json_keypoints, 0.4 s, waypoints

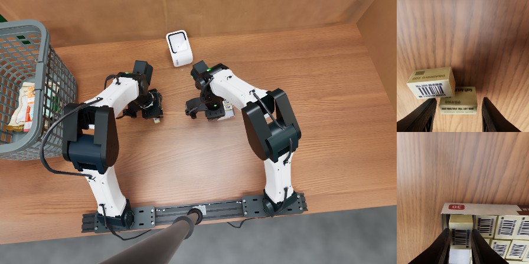R 352 -86 38, -2 -3 -100, 99 11 -2, 19. L 386 119 26, 2 -25 -97, 100 8 0, 42. Camera 20 -10 824, 32 -2 -95, -9 -100 -1
{"right": {"points": [353.7, -82.8, 157.5, 332.2, -88.2, 38.0, 371.2, -84.0, 37.2]}, "left": {"points": [382.9, 149.6, 142.1, 416.7, 121.9, 26.1, 354.7, 117.0, 25.9]}}

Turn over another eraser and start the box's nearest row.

{"right": {"points": [353.5, -82.8, 157.6, 324.7, -89.0, 38.1, 378.6, -83.1, 37.1]}, "left": {"points": [382.9, 149.6, 141.9, 407.7, 121.2, 25.9, 363.6, 117.7, 25.7]}}
